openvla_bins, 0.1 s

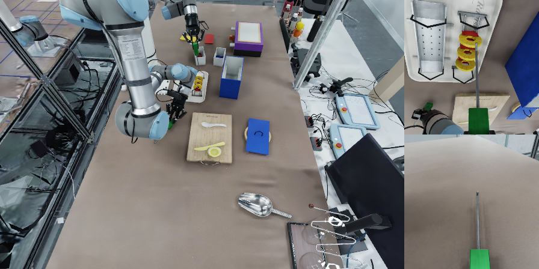R -179 -79 1220, -37 92 14, -87 -40 29, 26. L -39 -525 1243, 14 97 18, 99 -14 -4, 26. Camera 994, 1 -57 -82

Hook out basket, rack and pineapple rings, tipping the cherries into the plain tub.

128 128 129 128 128 128 0 128 128 128 128 128 128 0
